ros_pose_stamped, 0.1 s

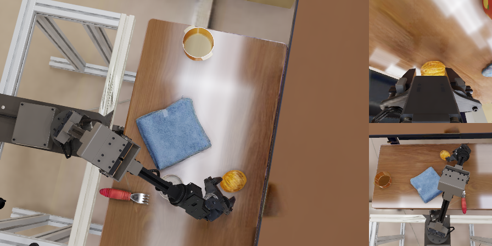R 390 -84 36, 33 31 -89, -68 73 0, 47. Camera 291 -103 1170, -2 15 -99, 99 16 0
pose: {position: {x: 0.3902, y: -0.0843, z: 0.0361}, orientation: {x: -0.355, y: 0.906, z: 0.084, w: 0.215}}
gripper: {position: 0.0471}

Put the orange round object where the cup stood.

pose: {position: {x: 0.3930, y: -0.0774, z: 0.0279}, orientation: {x: -0.363, y: 0.903, z: 0.081, w: 0.214}}
gripper: {position: 0.0482}
